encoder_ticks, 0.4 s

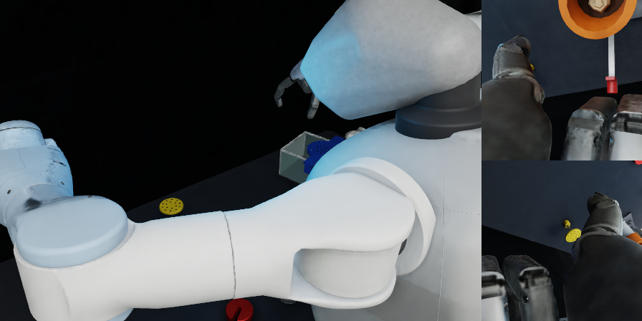R joints 135 -65 -30 109 -60 36 -27, 449 -224 301, -11 16 -98, -98 15 13, 95, tips -67 -39 198, -70 -150 199, -27 -76 98, -7 -80 92, 11 -87 83. L joints 102 -61 -8 71 -96 41 10, 537 366 221, -18 -10 -98, 97 12 -20, 92, tips -62 45 198, -65 154 197, -22 76 100, -3 78 94, 16 85 83. Camera -194 547 797, 63 -56 -55, -66 -75 0
3583,1310,1703,3286,1369,2454,1736,95,-67,-39,198,-70,-150,199,-27,-76,98,-7,-80,92,11,-87,83,3207,1351,1962,2856,957,2517,2159,92,-62,45,198,-65,154,197,-22,76,100,-3,78,94,16,85,83

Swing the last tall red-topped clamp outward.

3583,1310,1703,3286,1369,2454,1736,95,-67,-39,198,-70,-150,199,-27,-76,98,-7,-80,92,11,-87,83,3030,1274,2148,2988,844,2505,1944,95,-62,46,198,-65,153,198,-22,76,100,-3,78,94,16,85,83
